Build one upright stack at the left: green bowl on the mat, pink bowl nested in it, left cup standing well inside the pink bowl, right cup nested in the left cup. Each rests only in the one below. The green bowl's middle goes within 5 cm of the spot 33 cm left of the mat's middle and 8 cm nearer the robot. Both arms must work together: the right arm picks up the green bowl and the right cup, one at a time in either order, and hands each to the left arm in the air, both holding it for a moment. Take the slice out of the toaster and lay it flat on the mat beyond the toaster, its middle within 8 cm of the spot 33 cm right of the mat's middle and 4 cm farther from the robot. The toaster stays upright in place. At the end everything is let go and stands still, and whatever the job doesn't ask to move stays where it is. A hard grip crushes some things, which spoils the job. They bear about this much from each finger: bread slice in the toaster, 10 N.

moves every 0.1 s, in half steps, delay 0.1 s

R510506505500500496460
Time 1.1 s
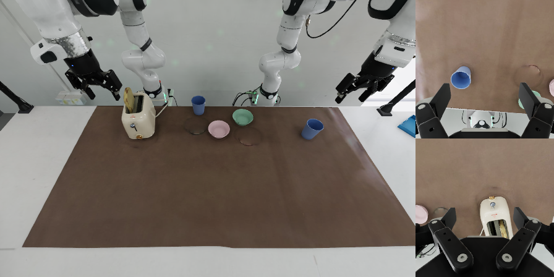C554 R415605367504600499401504510088e409562483 L625607365497600496401497488088e613565483

R517510510499502494460
R540524522499502490460
R563536534497502488462
R561532536497502490477
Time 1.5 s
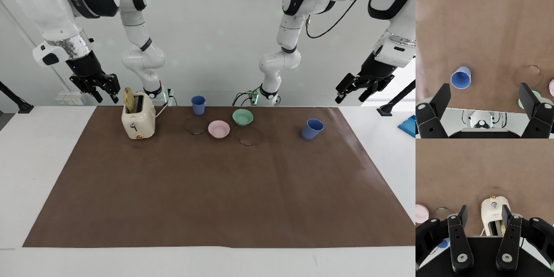C554 R417607367506600500401506510052e409562484 L625607365497600496401497488088e613565483

R568534546497504490486
R574534553497504490500
R579540557495504490500
R564532550495504492500
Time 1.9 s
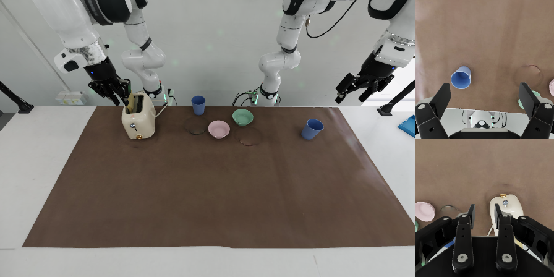C554 R427613372509600500401509510033e409562489 L625607365497600496401497488088e613565483

R566534552495504492500
R569536554497506490500
R577542557497506490500
R562534550497504490500
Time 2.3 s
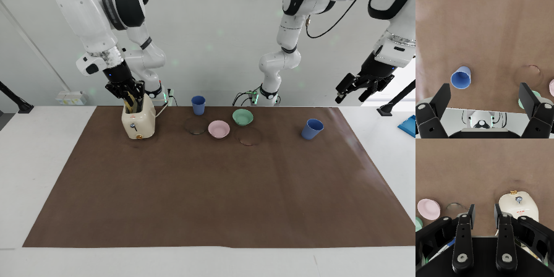C554 R437619377512599499401512510033e409561494 L625607365497600496401497488088e613565483

R564536550495504492500
R566536550495506490500
R575540555495506490500
R562532550497504492500
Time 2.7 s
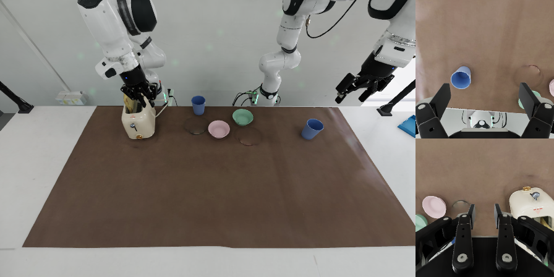C554 R445624381514599499402514511033e409561498 L625607365497600496401497488088e613565483

R562532552497504492500
R566534550497506490500
R574538553495506488500
R560532547495506490500
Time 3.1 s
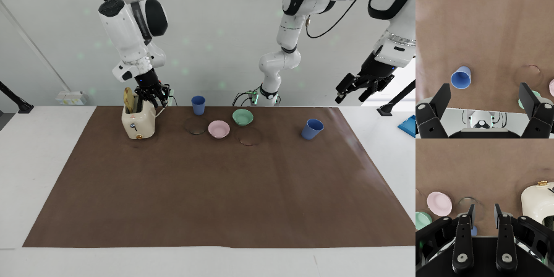C554 R455630386517599499402517511033e410561502 L625607365497600496401497488088e613565483

R560532549495506492500
R564532552497506492500
R571536554497506490500
R558530545497504492500
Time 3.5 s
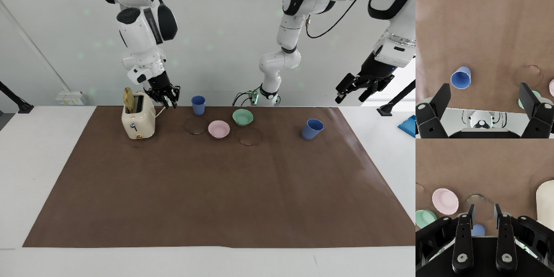C554 R464635391520598498403520512033e410561504 L625607365497600496401497488088e613565483

R558532545497504492500
R562532548497506490500
R570536552495506490500
R556528545495506492500
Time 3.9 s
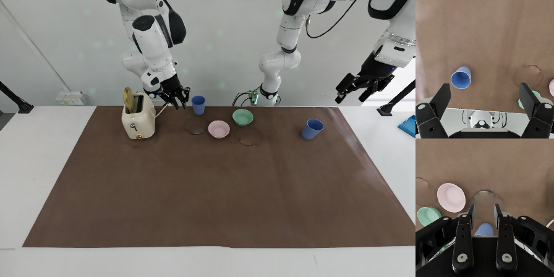C554 R474641396522597498403522512033e410561505 L625607365497600496401497488088e613565483

R556530547497506492500
R560530547497506490500
R568536550497506490500
R554528543497506492500
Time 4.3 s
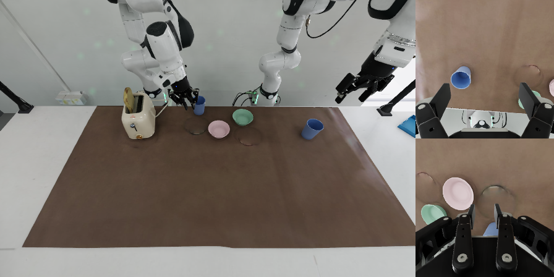C554 R484647401525597497404525512033e411561506 L625607365497600496401497488088e613565483

R556532545497506492500
R560534543497506490500
R568538546497506490500
R555532537499504492500
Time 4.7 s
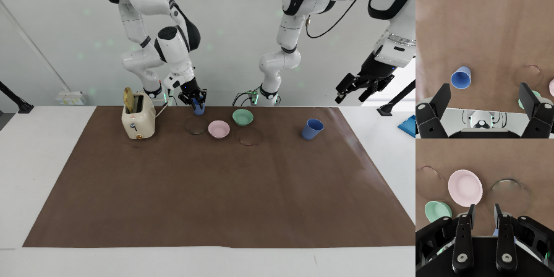C554 R494653408528596495405529513033e412561507 L625607365497600496401497488088e613565483

R559536537499504492500
R565538536499504490500
R575546537499506490500
R563540532501506492500
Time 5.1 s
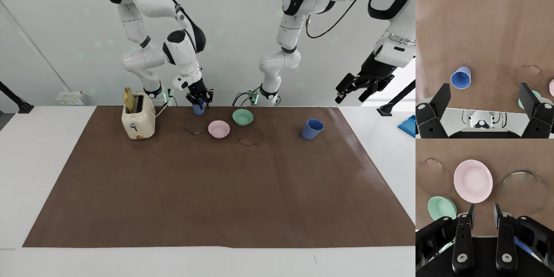C554 R501658412531595494406531513033e413561507 L625607365497600496401497488088e613565483

R565540534501506492500
R567542534501504490500
R575544537501504490500
R561538532501504492500
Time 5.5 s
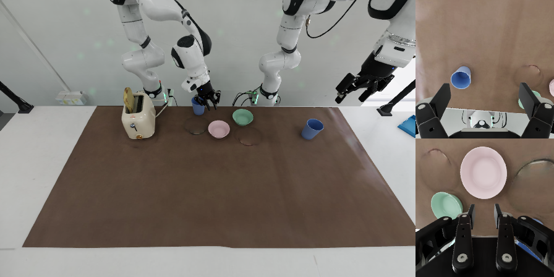C554 R511664417533594494407534513033e415561503 L625607365497600496401497488088e613565483

R563540532501506492500
R567542532501506490500
R575546537501506490500
R559538531501504492500
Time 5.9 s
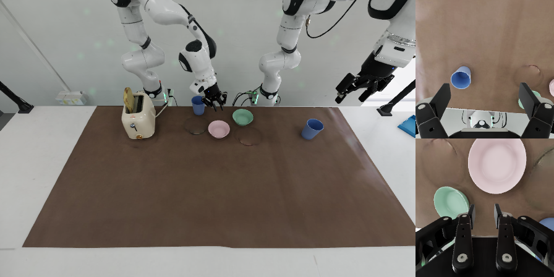C554 R520670422536593493408536514033e419562499 L625607365497600496401497489088e613565483

R558538529501504492500
R552532525501504492500
R550530522501506492500
R546524520501506492500
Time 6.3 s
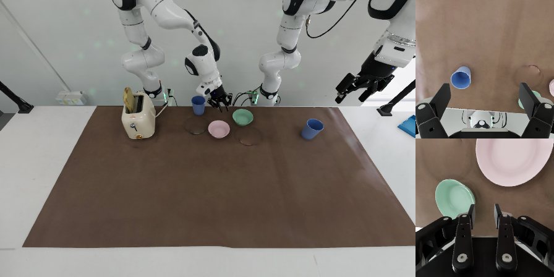C554 R528675426538592493409539514033e422562494 L625607365497600496401497489088e613565483

R541522516501504492500
R535518511501504492500
R531514509501504492500
R529510509501504494500
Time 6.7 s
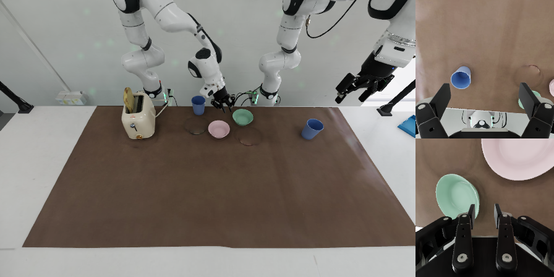C554 R532680428541591493410541514033e425563491 L625607365497600496401497489088e613565483

R529508511501504494500
R525504508501504494500
R526504506501504492500
R526506506501506490500
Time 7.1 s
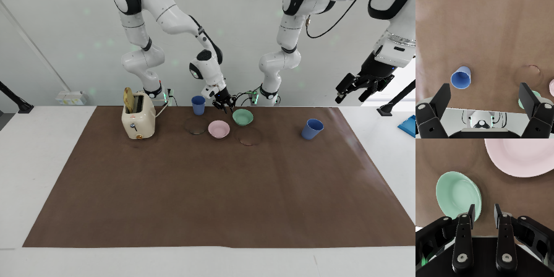C554 R535681429542590492411543515033e426564489 L625607365497600496401497489088e613565483

R522506504501504490500
R518504506501502492500
R512502503
R508500503
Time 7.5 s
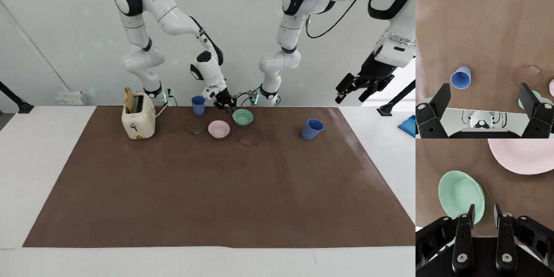C554 R536682430544589492412545517033e427564488 L625607365497600496401497489088e613565483

R508498503
R508498503
R506498503
R504500502
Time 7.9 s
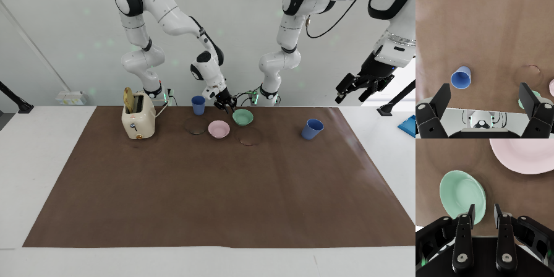C554 R537682430545589492413546517033e427564488 L625607365497600496401497489088e613565483

hold
hold
hold
hold
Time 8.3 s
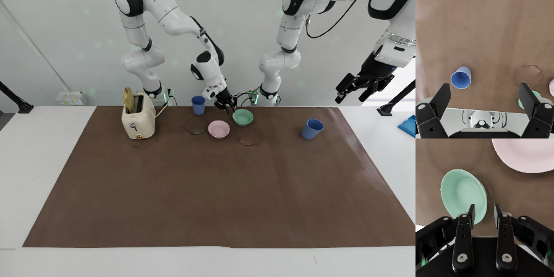C554 R537682430546588492413547516033e428564488 L625607365497600496401497489088e613565483

hold
R502506498 L494506503501504506460
R506514499 L487514509501508510460
R514532499 L470534521501510516460
R522548498 L457552534502512518465
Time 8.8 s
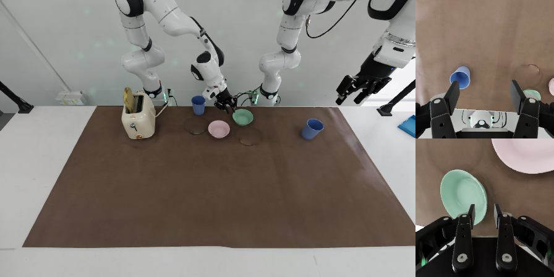C554 R538683430546588492413547516033e428564487 L624608366495600497401495490060e612565483

R524550496 L448562546500512518481
R527546494 L445566555499510516489
R527538492 L440564561497510514500
R523524490 L436564565497510514500
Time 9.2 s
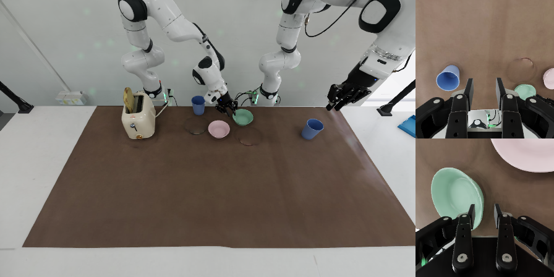C554 R540690431546588492413547515033e432566482 L617617369487599500401487495033e612564486

R519514490 L432564564497510514500
R515508491 L432564562497510514500
R511502491 L451546550495506510500
R509498493 L452546548495506510500
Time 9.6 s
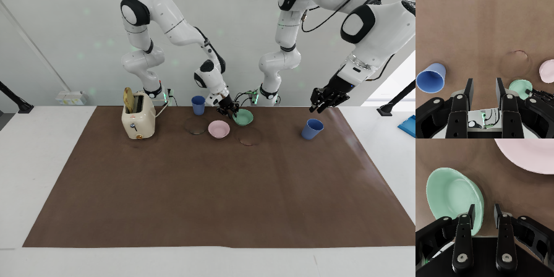C554 R542693430546588492413547515033e434568478 L609627376481598502402481499033e610563494

R507498493 L449548550495508512500
R507496493 L441558553495508514500
R507498493 L452544544495506510500
R507498495500504502467 L452546546495506510500
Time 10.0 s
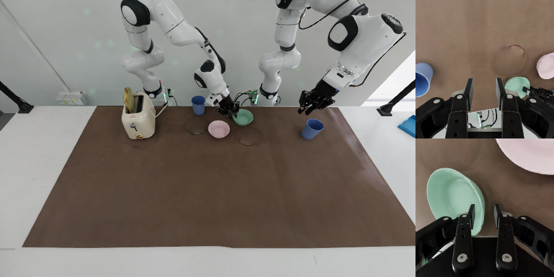C554 R542693430546588492413547516033e434568478 L601636382477597503403477502033e608563499

R504500496500502502467 L448546548495508512500
R502500500500502500468 L441554551495508514500
R500500500502500500483 L454542542495506510500
L452544544495506510500
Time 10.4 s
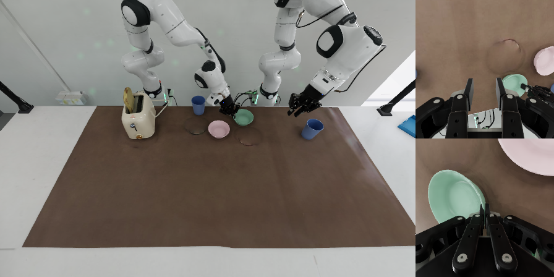C554 R543693429546588491413547516004e435568478 L594644387472596504404472505033e607563503

L448546546495508512500
L441552549495508514500
L439560553497510516500
L437562555496510518500
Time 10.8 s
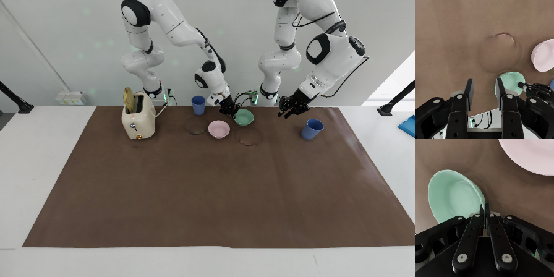C554 R543693429546588491413547516004e435569478 L588651392468595506406468508033e607563505

L454542542495508514500
R498488502 L463532537495508514500
R500478504 L465524531495508516500
R500454496 L469516527494510518500
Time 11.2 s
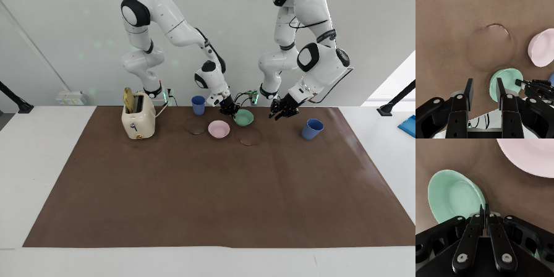C554 R543693429546589492413546517004e434568478 L582660397463592508408462511033e607563507

R501430488 L474512522496510520500
R503418466 L482504517497508516500
R503412448 L489498509495504512500
R503420438 L491496507495502508500
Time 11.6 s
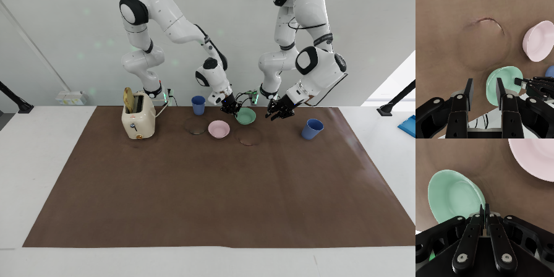C554 R545686426546588493413547517004e433568479 L579662400457590510411456515033e607563507

R504434432 L490494505497502506500
R504450434 L490494505497502506500
R503462442494498501497 L492494505497502506500
R504474452494496501497 L493494505
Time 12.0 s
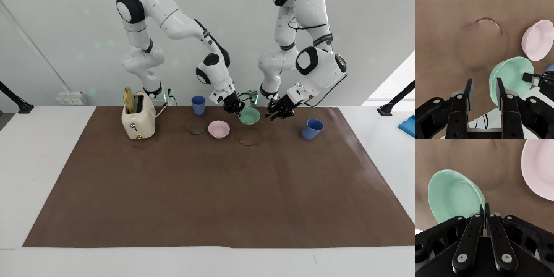C554 R546676417547588493414547519004e431567479 L578662400456589510412455516033e608563507

R506484460496496504497 L498496504
R507490466496496504497 L498496504
R507494468 L500496504
R506494472 L500496502
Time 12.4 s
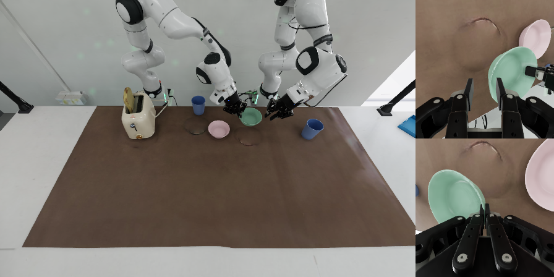C554 R547672411546588492414547518004e431567478 L578662400455589510413454517033e608563507

R506496474
R504496480
R502496480
R502496478
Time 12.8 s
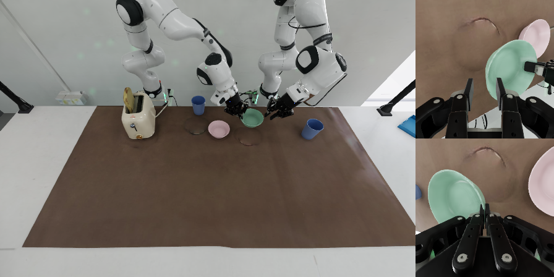C554 R548671409547588492414547518004e432568476 L578661401455589509413454517033e608563508

R502496482
R501498484
R499500490
R499502492
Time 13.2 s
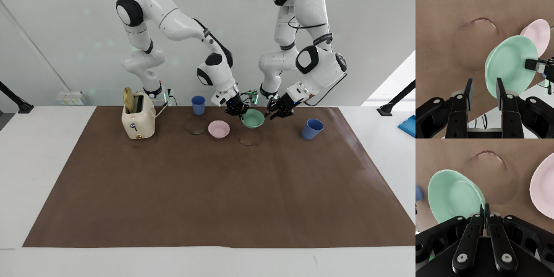C554 R548671407547588492414547518004e432568475 L578661401455589509413454517033e608563508

R499502494
R497502494
R499502494
hold
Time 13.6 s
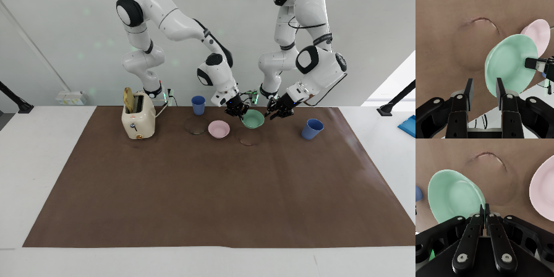C554 R548671406546588492413547517004e432568475 L578661401455589509413454517033e608563508

hold
hold
R502498504
R502498504
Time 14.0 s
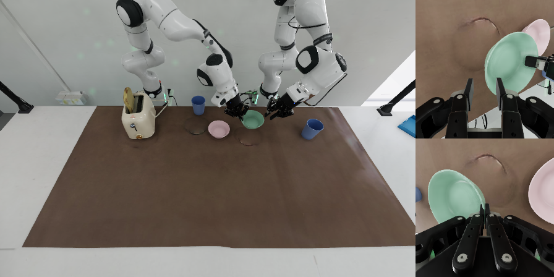C554 R548671406546589491413546516004e432569475 L578661401455589509413454517033e608563508

hold
hold
hold
hold
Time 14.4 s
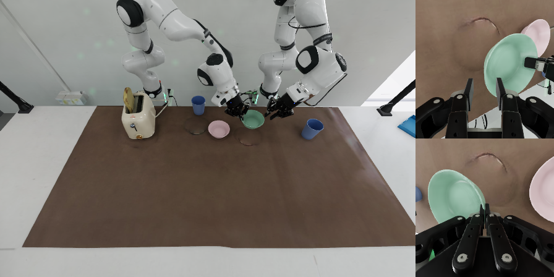C554 R548671406546589491413546517004e432569475 L578662401455589509413454517033e608563508

hold
L496508500
L494514499
L484530501
L476546502502498498500
L470552501
L470552501
L476540500
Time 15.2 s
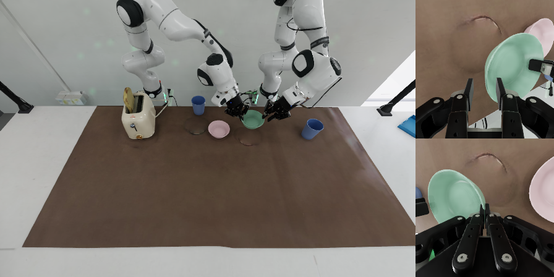C554 R548671406546589491413546517004e432569475 L575667401455589509413454516033e608563507

L482530498
L488518499
L490510497
L492506497
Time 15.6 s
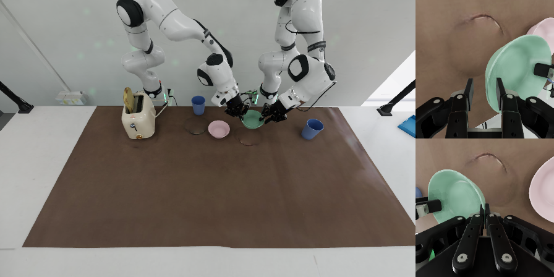C554 R548671406546589491413546517004e432569475 L574671402455589510413454516033e608563505

L492504497
L492504497498500500467
L492504497498500500467
L492504499500500500469
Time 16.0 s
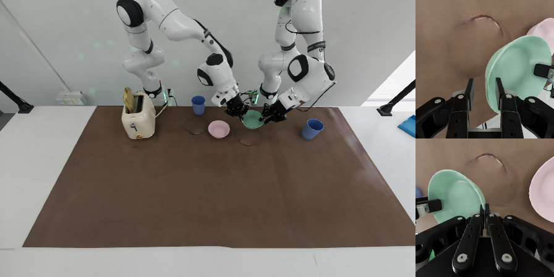C554 R548671406546589491413546517004e432569475 L573671402455589510413454516023e608563505

L496504500500500500486
hold
hold
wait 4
R500498500500500500526
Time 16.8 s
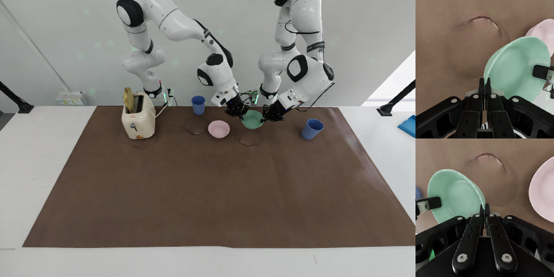C554 R548671406545589491413546517004e432569475 L573671401455589509413454516004e608563505

R500498500500500500526
R500498500500500500526
R500502500500500500514
R494498501 L500492498
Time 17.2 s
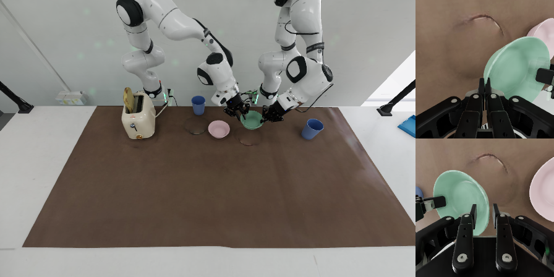C554 R548670406546588491413547516029e432568475 L572672402455589510412454516004e608563504

R490492503 L502490498
R477468506 L502490498
R465444507 L502490498
R443432509502498502515 L508492495
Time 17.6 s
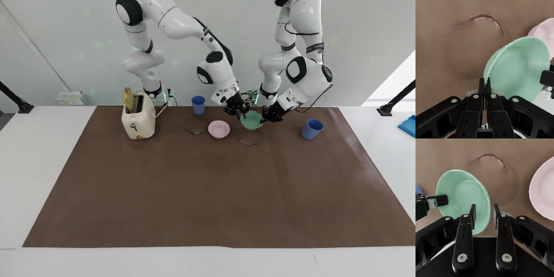C554 R547667406546589491413546516030e431567477 L572673402455589510412454516004e608563504

R427430514501496506515 L517496491
R432450514501494506515 L519498492
R422464515501494506500 L537506487
R416474517502492504500 L552514480
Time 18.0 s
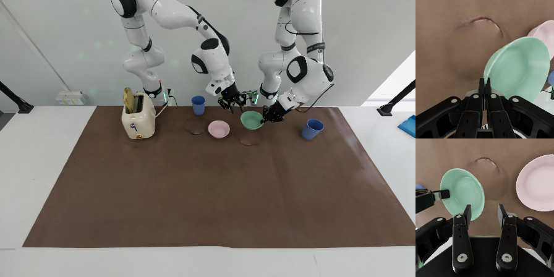C554 R539657407542590491411543516045e426564485 L573672401455589509412454515004e608563503

R406480516502492504500 L565520474
R427486514502492502500 L554520477
R422486515500492504500 L565526472
R420486519502492504500 L573530466502506498497
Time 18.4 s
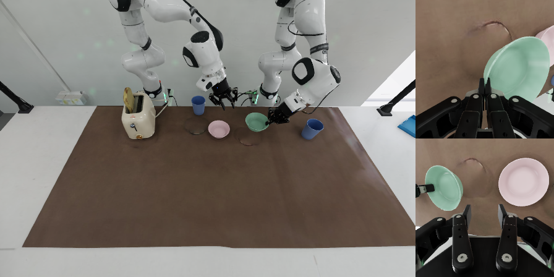C554 R528653408539592492409540514045e420562492 L580673398454589508413454514004e609563501

R408486520502492504500 L588536460500506498497
R428490516502494502500 L573530466
R424488515500492502500 L575532464
R420488517500492502500 L578532463502506498497
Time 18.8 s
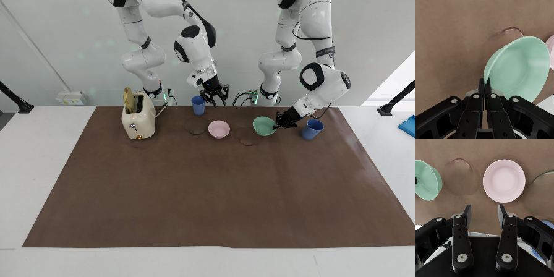C554 R517650410536593493408536513045e416561499 L589676394454589507413454515004e610563495

R410488518500490502500 L588534460502506498497
R428492516500492500500 L571530468
R426490518500492500500 L567528472502506500497
R422490519502492502500 L563526473504506500497
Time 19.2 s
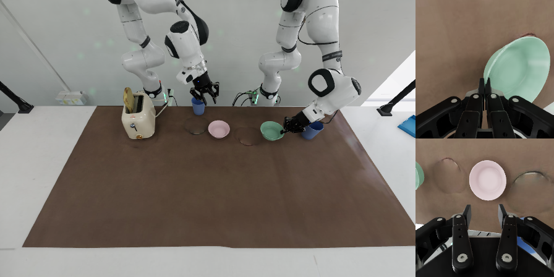C554 R505648411533594494406533510045e411561506 L599680389454589507413454515004e612564488

R412488520502490502500 L567526474502506498497
R431492514500492502500 L554520481504506498497
R427490514498492502500 L547518486504506498497
R420492515498492504500 L541518490504506500497
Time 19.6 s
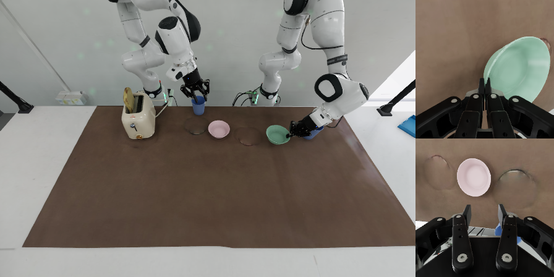C554 R494645413531595496405531509045e408562513 L606682385455589506412454515004e614565483

R406490516497490506500 L543516490504506500497
R423494511498492504500 L537514493504506500497
R421492511497490506500 L532512497504506500497
R417492513497490506500 L528510500504508500497
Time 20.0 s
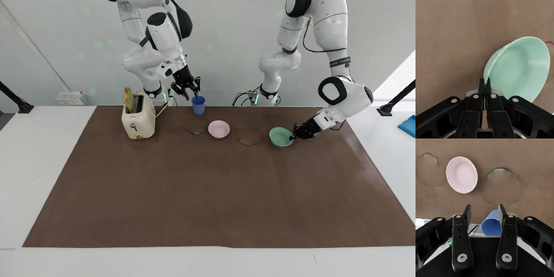C554 R482643415529596497405529507045e404563519 L610684382455589506412454515004e615565480

R405492512497490508500 L526510502504508500497
R425494509497490506500 L522508504504508500497
R423494511495490506500 L520506504504506500497
R419492513495490506500 L518506506504506500497
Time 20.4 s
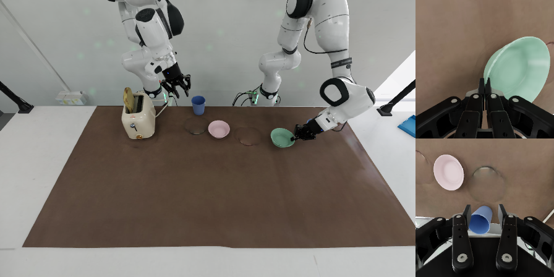C554 R471641417526597498404526505045e401565525 L612684382454589506413454515004e616566478

R406492514497490508500 L515506507504506500497
R425494509497490506500 L515506507504506500497
R423492509496490504500 L515506507504506500497
R419492511495490506500 L514506505504506500497
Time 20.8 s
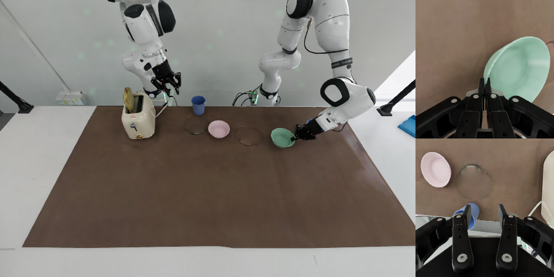C554 R460640418523597499403523503045e399567529 L612685382454589507413454516004e616566478

R406492514497490508500 L510504503
R427494512497490506500 L504502500
R425494511498490504500
R421494511495490506500
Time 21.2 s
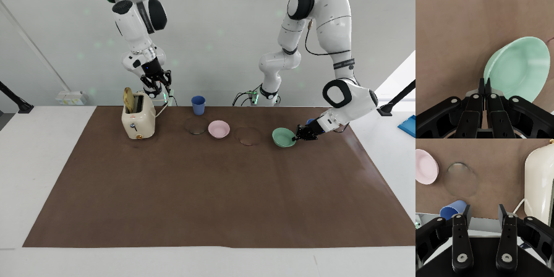C554 R449638420520598499402520501045e398569533 L614685382454589509413453517004e616566477

R407492512497490508500
R427494510495490506500
R427494512496490504500
R421494513497490506500
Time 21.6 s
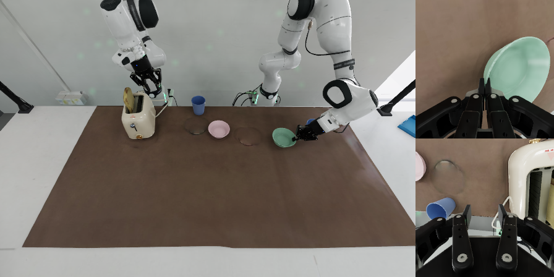C554 R437637421517599500401517499045e397571537 L614685382454588509413453517004e616566476

R408494516497488506500
R429496512498490504500
R427496512498490504500
R423496511497490506500
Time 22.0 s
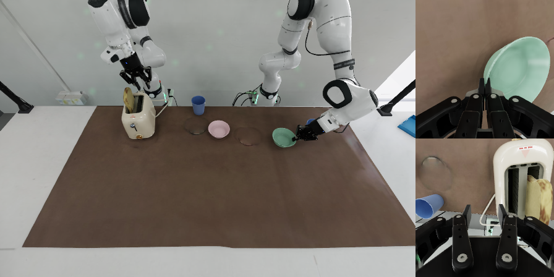C554 R426635423514599500401514497045e396573540 L614685382454588509413453517004e616566476

R413498512497488508500
R433498510497490506500
R439498511497490506500
R445500509497490506500
